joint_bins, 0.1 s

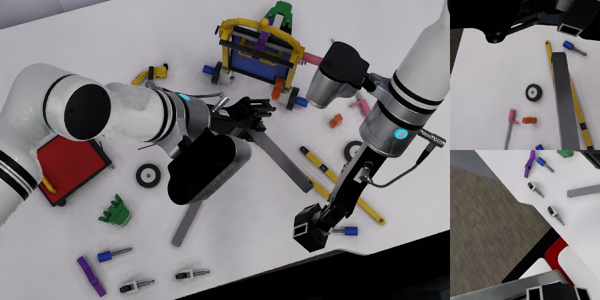R joints 47 81 -120 -72 107 91 -12, 226 -105 259, -42 47 -78, 58 -53 -62, 14. L joints -68 -91 135 63 -101 -54 123, 372 -48 235, 1 -59 -81, -33 76 -56, 16. Camera 163 50 978, 25 -7 -97, -27 -96 0

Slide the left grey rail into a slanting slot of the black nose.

128 128 128 128 128 128 128 0 127 127 122 122 124 123 154 0
